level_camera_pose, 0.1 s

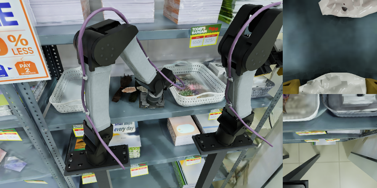R 462 294 536, -7 88 47, 99 1 14, 93. L 44 507 616, -5 82 58, 100 2 5, 55. Camera 521, 0 59 81, 100 0 0
R616573384493588547599501514093 L511627404495582558600502505055

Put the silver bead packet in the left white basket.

L512625405497581559600501504054
